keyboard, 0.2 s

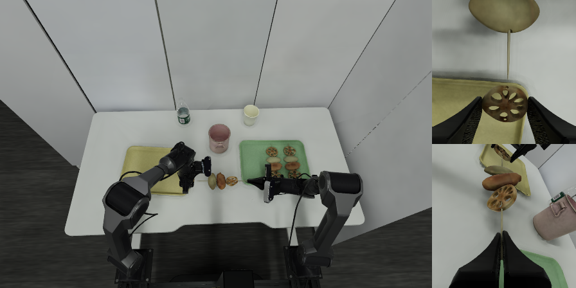R 157 968 392, -87 39 29, 0 -60 80, 1. L -96 958 393, -1 100 0, -1 0 -100, 54. Camera 1034, 1 86 50, 100 -2 0

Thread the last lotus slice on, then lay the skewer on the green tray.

R> x1 L> d3 x2
